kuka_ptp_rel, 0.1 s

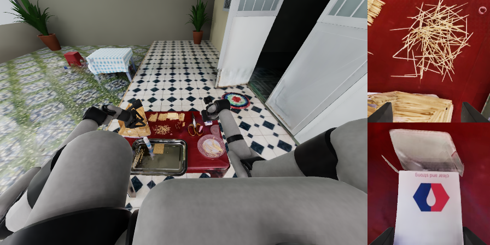R joints -7 -3 -10 -99 -1 73 -2, 615 -96 45, 55 12 -83, 20 -98 -1, 41. L joints 3 54 11 -113 8 26 -73, 521 286 106, 29 -60 -75, -90 -43 0, 44. Torso joints 346. Base. Camera 65 61 580, 69 -1 -72, -1 -100 0

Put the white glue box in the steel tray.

R: PTP_REL {A1 -0.51, A2 2.70, A3 -2.05, A4 -4.95, A5 1.64, A6 3.33, A7 -2.01}
R: GRIP(39.0)
L: GRIP(44.6)
